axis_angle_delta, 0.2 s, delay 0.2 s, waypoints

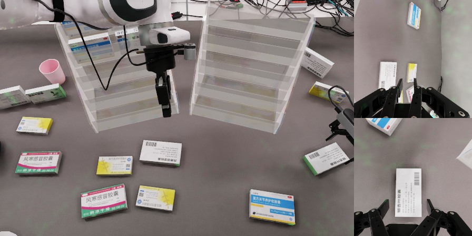R 295 -475 50, -9 24 -97, 93 38 0, 83. L 347 50 221, -64 -8 -76, -77 1 64, 28. Camera -23 2 799, 52 3 -86, 0 -100 -4

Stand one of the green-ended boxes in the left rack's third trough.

right position: -0.2 0.6 -2.0; rotation: 0.59 0.71 -0.38 0.5; gripper: 8.3
left position: 0.0 -0.1 0.0; rotation: 0.35 -0.93 0.12 0.2; gripper: 2.8
